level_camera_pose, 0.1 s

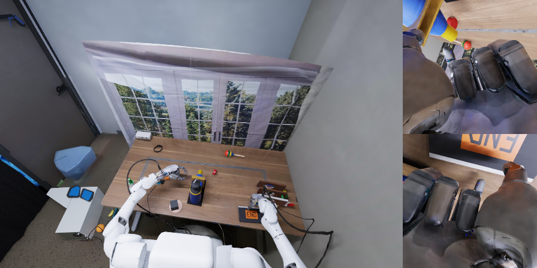R 397 1241 477, -17 95 -26, -52 -31 -79, 37, tips -48 -145 227, -43 -191 227, -17 -148 123, 4 -150 118, 19 -160 112. L -82 1132 656, 75 64 -15, 19 1 98, 34, tips -70 138 224, -69 182 224, -34 144 124, -13 145 122, 3 152 113. Camera 1280, 3 72 69, 100 -4 0
R599810369483595474448469421037t500500500i500500500m500500500r500500500l500500500 L480783414575564485519501598034t500500500i500500500m500500500r500500500l500500500

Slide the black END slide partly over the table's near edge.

R599812369483595474448469421039t500499500 L480783414575564485519501598036i500499500
